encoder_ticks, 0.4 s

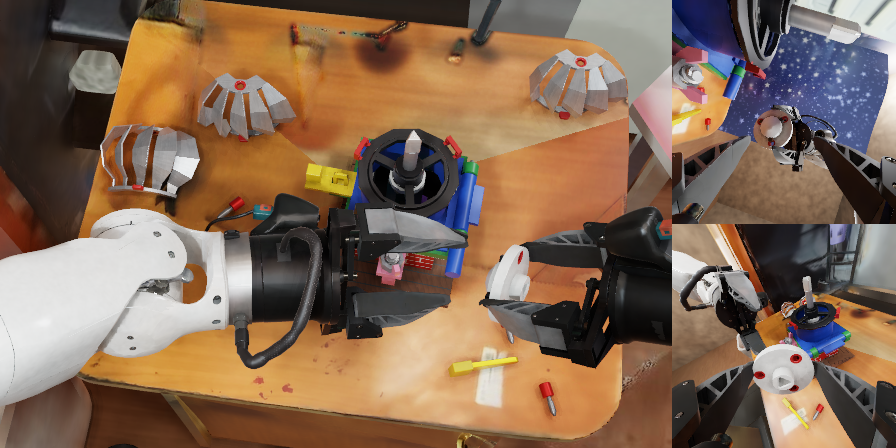R joints 14 -42 -78 -102 97 -33 21, 353 -139 170, 32 79 -52, 79 -52 -31, 68. L joints 41 -54 6 -74 -143 37 -29, 358 -75 189, 6 -99 -8, 28 -6 96, 81. Camera 95 19 924, 39 -1 -92, -2 -100 0
2203,1572,1163,892,3151,1674,2285,68,2512,1435,2121,1202,419,2469,1724,81

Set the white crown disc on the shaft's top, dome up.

2169,1583,1182,916,3140,1621,2311,27,2512,1435,2121,1202,419,2469,1724,81
